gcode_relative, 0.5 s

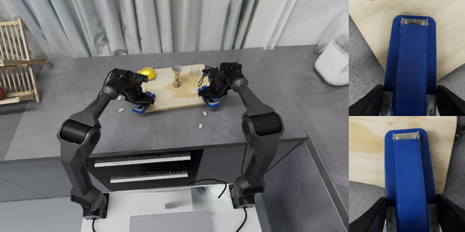R 399 -215 62, 22 14 -97, 27 -96 -8, 56. L 388 105 58, 19 -16 -97, -46 -89 6, 56. Camera -177 -13 781, 56 -3 -83, -7 -100 -1

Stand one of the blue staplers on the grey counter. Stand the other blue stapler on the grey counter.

T1 G91 G1 X-16.9 Y-22.7 Z-2.2 A-1.2 B1.3 C-20.7 S15.0
T2 G91 G1 X-18.3 Y23.9 Z-2.6 A1.1 B0.7 C20.3 S14.7
